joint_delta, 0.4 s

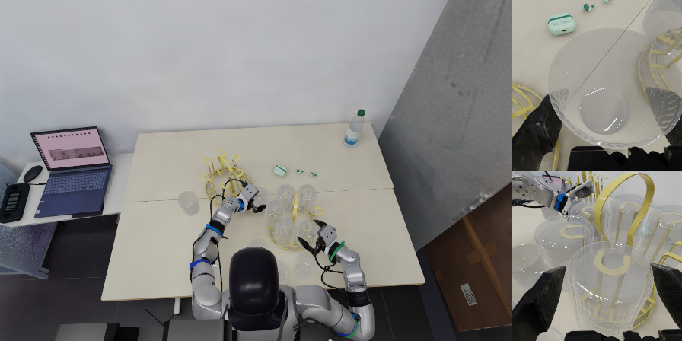R joints 17 -46 -35 -40 49 37 41, 246 -184 159, 73 62 -29, 65 -76 2, 80. L joints -71 21 -49 49 -40 23 -33, 431 -24 65, 45 -70 -55, -84 -54 0, 75. Camera -129 -6 1128, 55 -1 -83, -6 -100 -3

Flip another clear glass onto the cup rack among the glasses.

R508501484499502490509501 L463572522338456633540483
